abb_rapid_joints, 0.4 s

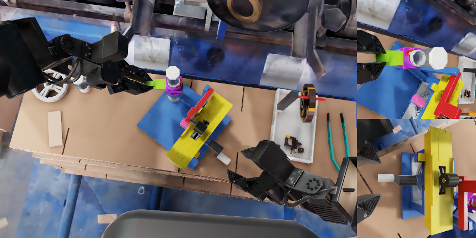R joints 128 -105 -92 -144 -62 40 -14, 251 -110 14, 26 48 -84, 87 -48 0, 53. L joints 119 115 96 -105 39 20 -37, 417 152 21, 11 -64 -76, -99 -16 -1, 14. Camera 148 24 773, 25 4 -97, 16 -99 0
T_ROB_R: MoveAbsJ [128.4,-104.5,-91.6,-143.6,-62.3,40.0,-14.4], vmax, fine, tool0;
T_ROB_R: g_MoveTo 52.5;
T_ROB_L: MoveAbsJ [119.3,114.7,96.1,-105.3,39.0,19.5,-36.7], vmax, fine, tool0;
T_ROB_L: g_MoveTo 14.1;

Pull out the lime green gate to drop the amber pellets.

T_ROB_R: g_MoveTo 53.6;
T_ROB_L: MoveAbsJ [119.3,114.6,96.1,-105.3,39.0,19.4,-36.8], vmax, fine, tool0;
T_ROB_L: g_MoveTo 12.7;
